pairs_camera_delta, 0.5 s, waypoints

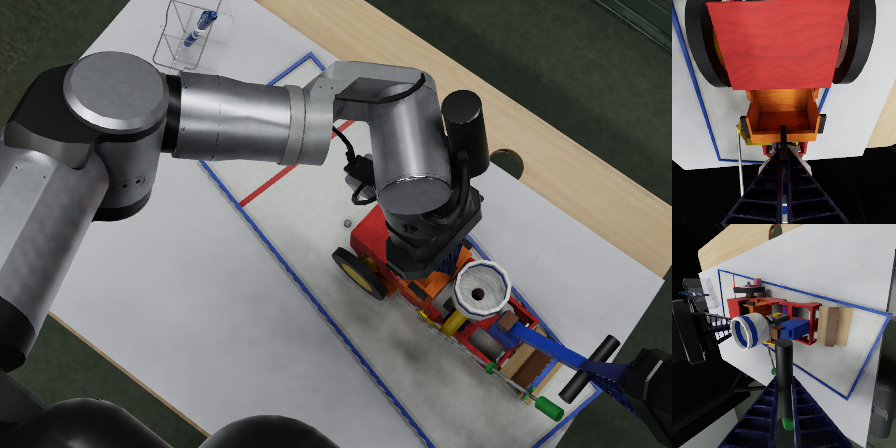R 267 153 991, -50 -26 83, 55 64 53, 15. L 127 46 1090, 20 41 89, 68 -71 18, 6. Camera 1197, 0 -24 -97

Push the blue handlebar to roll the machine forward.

R: position x=+0 y=+0 z=+0 grip=-15 | L: position x=+0 y=+3 z=+13 rotation rx=+0.0 ry=-0.1 rz=+0.0 grip=-6
